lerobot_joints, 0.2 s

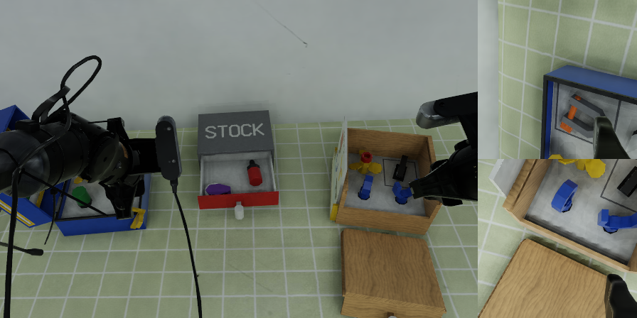R joints 15 85 -56 1 37 0, 351 -210 151, 45 11 -88, 23 -97 0, 20. L joints -13 104 -65 18 25 55, 436 223 94, 53 3 -85, -84 -12 -52, 32. Camera 24 42 581, 67 2 -74, -1 -100 -4
{"right_j1.pos": 14.8, "right_j2.pos": 85.4, "right_j3.pos": -56.4, "right_j4.pos": 0.9, "right_j5.pos": 36.8, "right_j6.pos": -0.4, "right_grip.pos": 20, "left_j1.pos": -13.4, "left_j2.pos": 103.7, "left_j3.pos": -65.4, "left_j4.pos": 18.1, "left_j5.pos": 25.3, "left_j6.pos": 54.8, "left_grip.pos": 32}

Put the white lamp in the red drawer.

{"right_j1.pos": 14.8, "right_j2.pos": 85.4, "right_j3.pos": -56.4, "right_j4.pos": 0.9, "right_j5.pos": 36.8, "right_j6.pos": -0.4, "right_grip.pos": 19, "left_j1.pos": -17.2, "left_j2.pos": 107.0, "left_j3.pos": -73.9, "left_j4.pos": 23.3, "left_j5.pos": 41.6, "left_j6.pos": 68.2, "left_grip.pos": 31}
